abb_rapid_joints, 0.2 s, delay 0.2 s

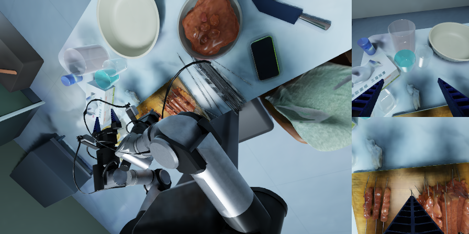R joints -96 -19 88 -94 -67 69 17, 328 90 121, 29 10 -95, -4 -99 -12, 1. L joints -9 9 8 -139 14 83 93, 443 230 240, 83 -10 -56, -13 -99 -2, 103. Camera 392 -399 787, -19 51 -84, -60 -74 -32
T_ROB_R: MoveAbsJ [-95.5,-19.0,88.4,-94.4,-67.2,69.3,17.2], vmax, fine, tool0;
T_ROB_R: g_MoveTo 1.4;
T_ROB_L: MoveAbsJ [-8.7,8.6,8.4,-138.7,13.6,83.5,93.0], vmax, fine, tool0;
T_ROB_L: g_MoveTo 103.4;

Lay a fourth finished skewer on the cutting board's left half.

T_ROB_R: MoveAbsJ [-91.2,-12.5,88.1,-83.6,-65.0,64.0,19.2], vmax, fine, tool0;
T_ROB_R: g_MoveTo 0.0;
